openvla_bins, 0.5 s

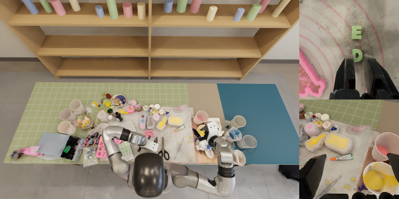R 282 154 837, -30 -38 87, 94 -28 20, 81. L -16 306 970, 22 54 81, -41 81 -43, 11. Camera 1024, 1 -45 -89

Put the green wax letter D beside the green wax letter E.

128 128 128 128 128 128 255 128 130 132 128 128 128 0
